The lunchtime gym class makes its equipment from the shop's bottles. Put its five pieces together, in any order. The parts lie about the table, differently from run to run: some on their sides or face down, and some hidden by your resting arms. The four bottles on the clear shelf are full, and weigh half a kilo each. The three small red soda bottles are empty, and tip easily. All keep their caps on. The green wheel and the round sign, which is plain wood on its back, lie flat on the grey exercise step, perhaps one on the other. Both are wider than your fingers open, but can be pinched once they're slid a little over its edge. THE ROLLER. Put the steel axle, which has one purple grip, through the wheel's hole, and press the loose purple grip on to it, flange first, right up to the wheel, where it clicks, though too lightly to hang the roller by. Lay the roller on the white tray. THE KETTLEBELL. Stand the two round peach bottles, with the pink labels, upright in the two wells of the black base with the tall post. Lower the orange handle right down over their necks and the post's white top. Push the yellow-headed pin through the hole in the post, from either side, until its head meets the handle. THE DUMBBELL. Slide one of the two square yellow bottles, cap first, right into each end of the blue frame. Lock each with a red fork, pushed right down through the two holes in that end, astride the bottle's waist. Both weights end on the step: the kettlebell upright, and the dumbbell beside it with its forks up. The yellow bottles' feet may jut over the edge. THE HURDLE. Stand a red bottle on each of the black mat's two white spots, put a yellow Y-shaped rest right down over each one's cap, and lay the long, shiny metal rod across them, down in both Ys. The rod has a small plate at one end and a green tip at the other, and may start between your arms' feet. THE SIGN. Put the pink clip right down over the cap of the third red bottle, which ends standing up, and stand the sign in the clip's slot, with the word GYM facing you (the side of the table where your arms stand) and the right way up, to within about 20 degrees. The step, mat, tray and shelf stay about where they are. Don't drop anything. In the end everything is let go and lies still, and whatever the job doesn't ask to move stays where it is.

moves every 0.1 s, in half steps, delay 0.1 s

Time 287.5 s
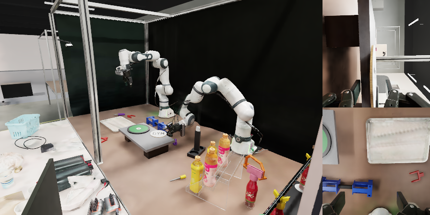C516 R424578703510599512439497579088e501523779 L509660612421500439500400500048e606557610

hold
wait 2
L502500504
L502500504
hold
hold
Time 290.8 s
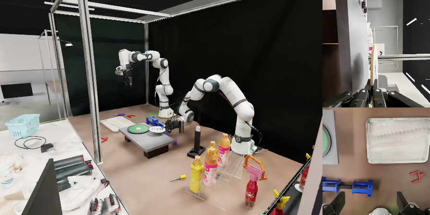C516 R424578703510599512439497579088e501523779 L507650613421498439501400501006e609553608

L521474491
L522484493
L520488493
L518486493
L518486493
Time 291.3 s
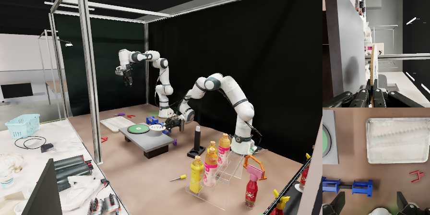C516 R424578703510599512439497579088e501523779 L507648613420499439501400501006e611550607

L516486493
L516486493
L514486495
L514486495
L514488495
L514488493
L514488493
L514488493
L514488493
L514488493
L514488493
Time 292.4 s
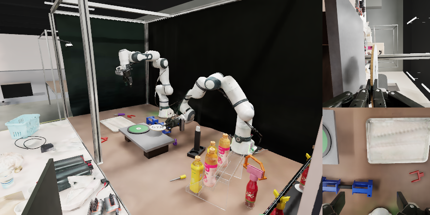C516 R424578703510599512439497579088e501523779 L508647613420499440500400501006e611549606

L510490495
L506494498
hold
L502504500
L502504500
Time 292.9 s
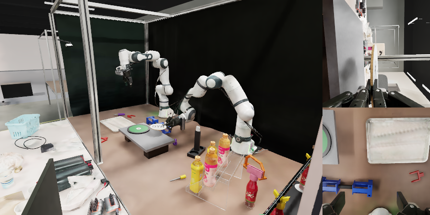C516 R424578703510599512439497579088e501523779 L509645612421500439500400500006e613547605

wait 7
L504456496504496502494
L507410488510494503494
L511368481516492505495
L516342473520492507494
L524334464522490507494
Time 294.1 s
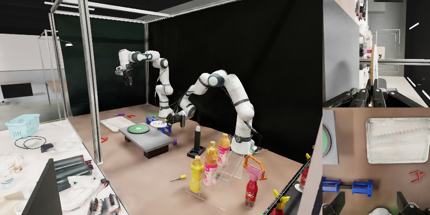C516 R424578703510599512439497579088e501523779 L509635611423502436502400495006e618542603

L530338460524490507494
L534346458525488509494
L533352456527488508494
L537360448529486510494
L540366439531484512494
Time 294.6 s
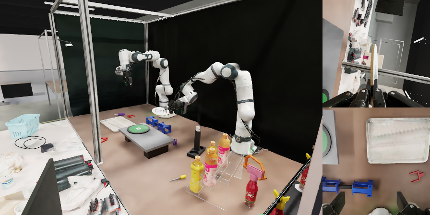C516 R424578703510599512439497579088e501523779 L514605605429510430508403478006e638527593

L549378423531480514494
L557388412533478516494
L557416408531478516494
L555438411529480514494
L551454413527480514494
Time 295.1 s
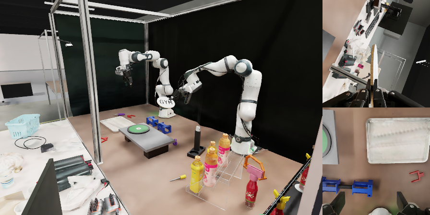C516 R424578703510599512439497579088e501523779 L523583592439519423520410461006e657521585

L551470413527478514495
L551480413527476518494
L545486421527478518494
L545492419527476520495
L549496417527474522494
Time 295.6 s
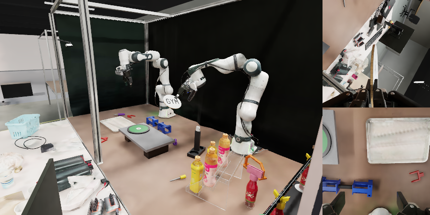C516 R424578703510599512439497579088e501523779 L532578577449528419532419451006e669520581

L542496425523478521494
L543498423525476522495
L547498421525472522494
L542498431523476521495
L544496427521472523494
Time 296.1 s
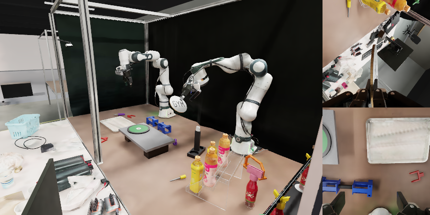C516 R424578703510599512439497579088e501523779 L541578563459536416548430447006e677521578

L545498423524470525495
L538498434519474521494
L542496427519470523494
L547496423520466525494
L540496435515470521495
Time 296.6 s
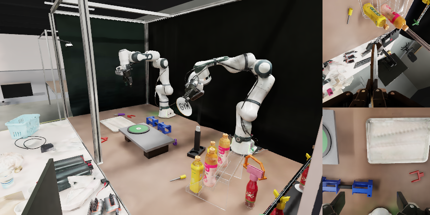C516 R424578703510599512439497579088e501523779 L549578551469543415563442448006e682522577

L546496429515468521494
L552496425515464523494
L544494435513468519494
L550494429513466521494
L553494423513462521494
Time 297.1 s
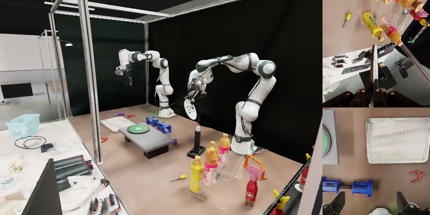C516 R424578703510599512439497579088e501523779 L556578539479549415577454455006e686522576

L548494433511466519495
L550494427509464519495
L554494425509460521495
L548494433509464519494
L550494429509464519495
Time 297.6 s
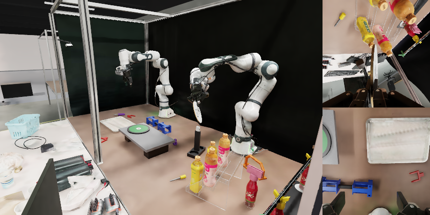C516 R424578703510599512439497579088e501523779 L564579527491554417588466468006e689523576

L554490425507460520495
L550490429505464518494
L552488425505462518495
L551488423505460520495
L550488425505460520495
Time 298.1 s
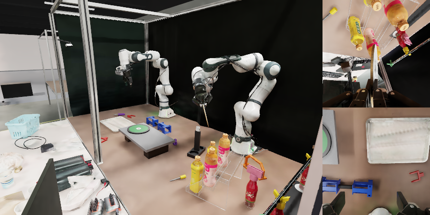C516 R424578703510599512439497579088e501523779 L572579514501558419595475484006e690524577

L551486421503460518494
L553484417503460518495
L553484417503460516495
L555486415501460516495
L553486413501460516495
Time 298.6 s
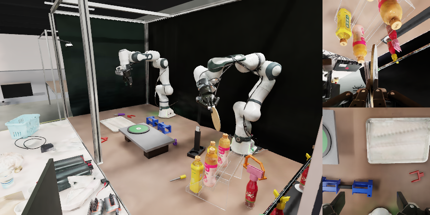C516 R424578703510599512439497579088e501523779 L582580500512562422599484503006e691524577

L553488411501460514495
L536488432499468510494
L534488430499470510494
L531490424497468510495
L537492412497466510494
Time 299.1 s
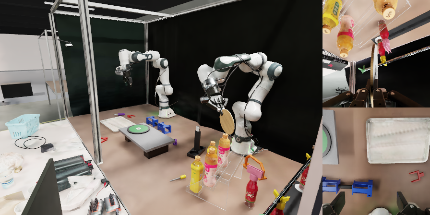C516 R424578703510599512439497579088e501523779 L592579488521565427598490519006e691524578

L525492424496472508495
L523494418494472506494
L525494412494472506495
L530494402492470506495
L521494415492476504495
